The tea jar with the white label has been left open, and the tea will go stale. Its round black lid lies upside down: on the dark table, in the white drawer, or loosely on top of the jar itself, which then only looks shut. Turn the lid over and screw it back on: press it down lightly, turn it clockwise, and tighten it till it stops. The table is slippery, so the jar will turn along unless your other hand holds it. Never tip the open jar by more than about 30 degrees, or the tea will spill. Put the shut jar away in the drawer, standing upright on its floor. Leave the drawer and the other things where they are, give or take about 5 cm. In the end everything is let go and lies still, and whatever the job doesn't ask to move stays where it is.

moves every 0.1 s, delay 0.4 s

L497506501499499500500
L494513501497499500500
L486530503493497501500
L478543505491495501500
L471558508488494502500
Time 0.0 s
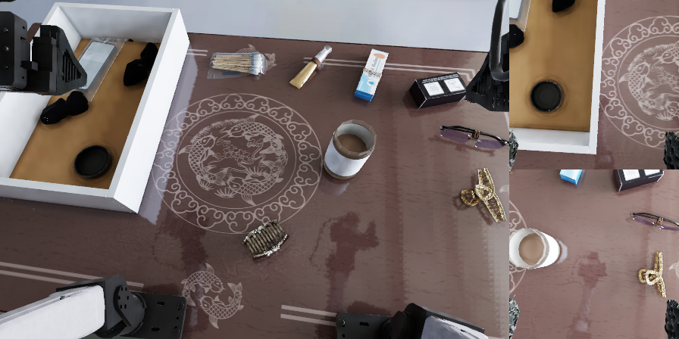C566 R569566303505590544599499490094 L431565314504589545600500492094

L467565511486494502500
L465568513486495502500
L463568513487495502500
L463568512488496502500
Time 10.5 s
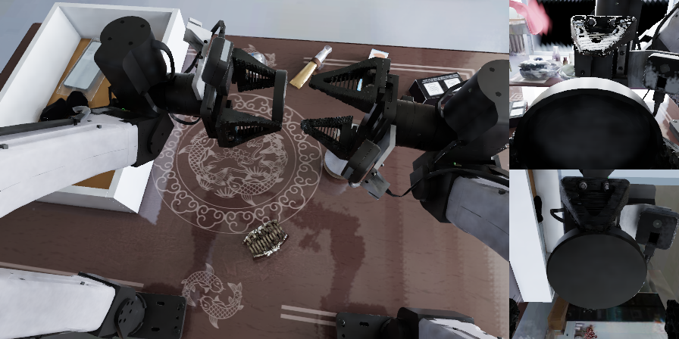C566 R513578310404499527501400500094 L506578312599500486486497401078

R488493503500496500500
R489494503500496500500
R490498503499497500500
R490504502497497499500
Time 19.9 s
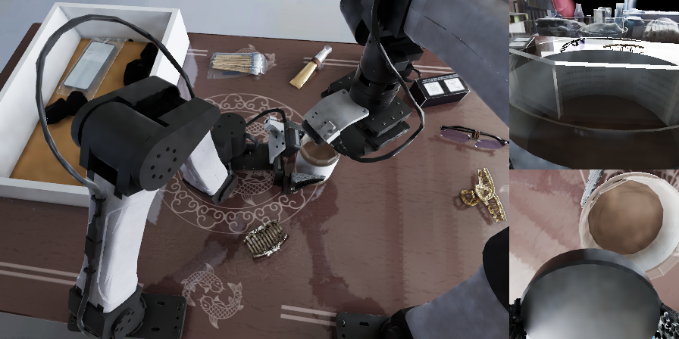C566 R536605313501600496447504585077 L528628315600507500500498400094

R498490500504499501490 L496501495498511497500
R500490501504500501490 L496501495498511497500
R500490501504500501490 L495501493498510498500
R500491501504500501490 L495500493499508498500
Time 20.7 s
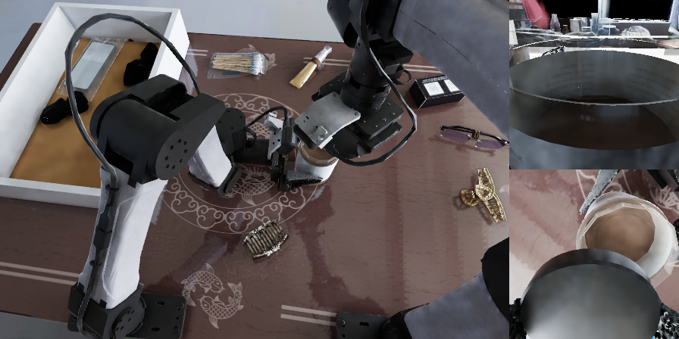C566 R533604312501600498443502582077 L529629314599501485485499401094

L497501499
L498501499
hold
hold
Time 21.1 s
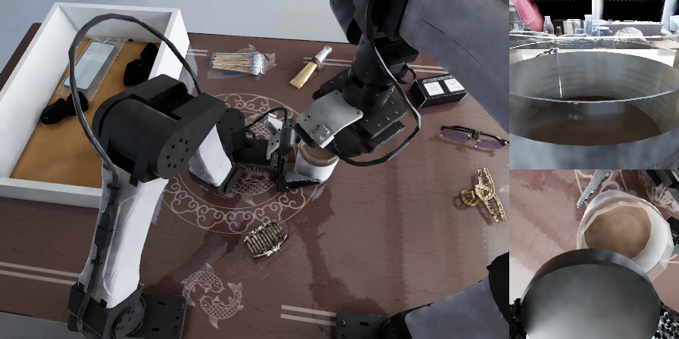C566 R533602312500600500443501582077 L528628313598500482482499402094

hold
hold
hold
hold
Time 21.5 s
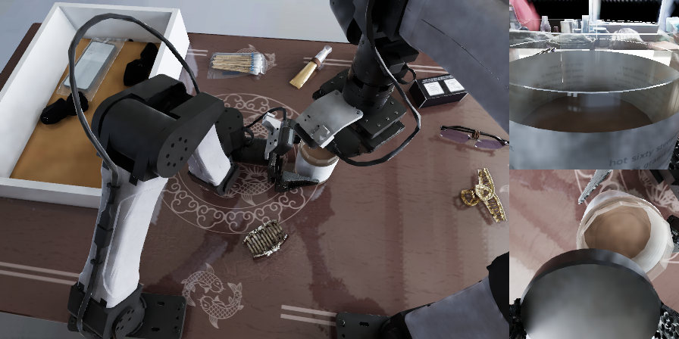C566 R533602312500600500443501582077 L527628313598500481481497402094

L499500501
L498500501
L498500501500499500460
L498500500500500500460
L499500499500500500472
L499500499500500500472
L499500500500500500472
L498498499
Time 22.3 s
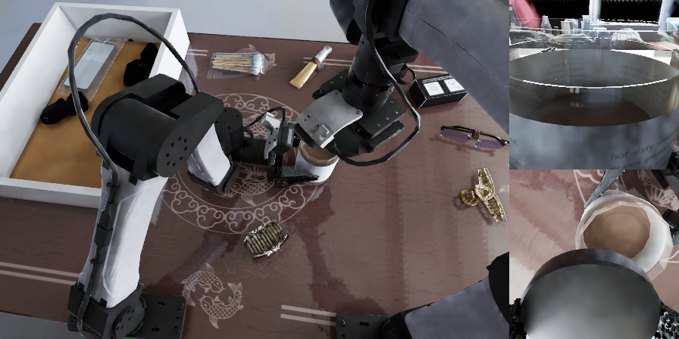C566 R533603312500600500443500582077 L527629313598500481481497402076

L496496499
R495500500500498500490 L489494499500501500490
R489500500500497500490 L482492497500503500490
R476500501500492500490 L477493496500504500490
R465500502500489500490 L476495495500505500490
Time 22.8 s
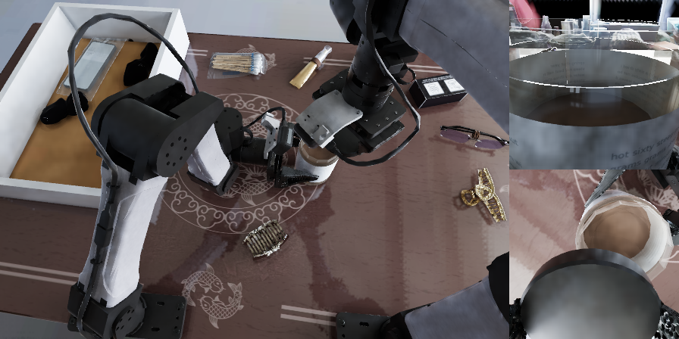C566 R533603312500600500443500582077 L527629314598500481481497402076

R460501505500488500490 L482498494500504501490
R460502507499488500490 L488501493500503501490
R472506506499492500490 L494501493
R482509504499495499490 L496502493
